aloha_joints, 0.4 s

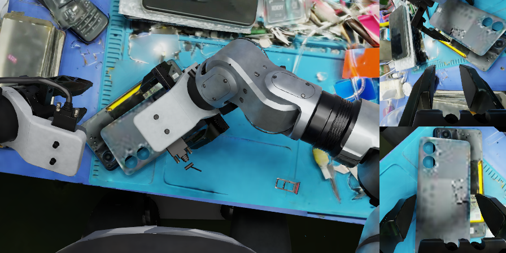R joints -56 -31 63 -3 -5 17 65, 179 23 19, -27 47 -84, 80 59 7, 81. L joints -26 102 -45 -36 -13 -7 -24, 194 121 97, 24 -59 -77, -83 28 -48, 31. Camera 153 5 697, 2 -2 -100, 2 -100 2
[-0.451, 1.789, -0.786, -0.620, -0.224, -0.120, -0.424, 0.38, -0.980, -0.533, 1.092, -0.061, -0.094, 0.290, 1.143, 0.99]

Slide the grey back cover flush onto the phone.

[-0.451, 1.789, -0.786, -0.620, -0.224, -0.120, -0.424, 0.37, -0.986, -0.527, 1.088, -0.049, -0.084, 0.284, 1.146, 1.00]
